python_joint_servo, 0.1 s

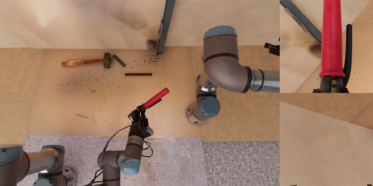R joints -32 -104 99 -44 -45 -138, 145 -850 406, 85 0 -53, 2 100 2, 88. L joints -23 -83 124 -155 -29 163, 145 -117 252, 73 -52 -44, -66 -39 -64, 31. Camera -16 -32 1103, 28 -13 -95, -43 -90 0
right.servo_j([-0.566, -1.821, 1.729, -0.769, -0.779, -2.404])
right.gripper.move(0.088)
left.servo_j([-0.408, -1.453, 2.173, -2.705, -0.501, 2.839])
left.gripper.move(0.031)

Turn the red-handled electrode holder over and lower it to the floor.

right.servo_j([-0.456, -1.799, 1.757, -0.750, -0.801, -2.501])
left.servo_j([-0.408, -1.453, 2.173, -2.705, -0.500, 2.839])
left.gripper.move(0.000)
